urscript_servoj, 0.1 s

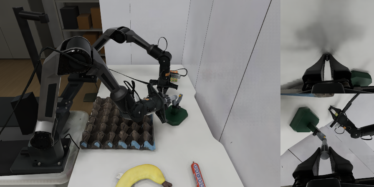R joints 10 110 -45 -45 -51 -115, 419 -98 149, 66 69 -31, -34 63 69, 24. L joints -19 138 -107 1 61 -84, 446 142 13, 1 0 -100, 89 -45 1, 11. Camera 285 -711 598, 3 83 -56, 100 -3 0
servoj([0.1758, 1.9241, -0.7812, -0.7816, -0.8908, -2.0020]) # right
rq_move(194) # right
servoj([-0.3338, 2.4082, -1.8670, 0.0235, 1.0650, -1.4649]) # left
rq_move(226) # left

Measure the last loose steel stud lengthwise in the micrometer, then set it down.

rq_move(213) # right
servoj([-0.3339, 2.4082, -1.8670, 0.0238, 1.0659, -1.4649]) # left
rq_move(255) # left
